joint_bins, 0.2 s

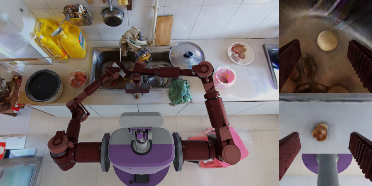R joints 29 103 -23 -71 111 71 78, 396 20 63, 0 0 -100, 0 -100 0, 58. L joints 19 81 -21 -54 -60 42 12, 693 99 -134, 39 -47 -79, -77 -63 0, 55. Camera 12 2 1221, 32 0 -95, -2 -100 -1

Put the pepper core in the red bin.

128 128 128 127 128 128 129 159 128 128 128 128 128 128 128 154
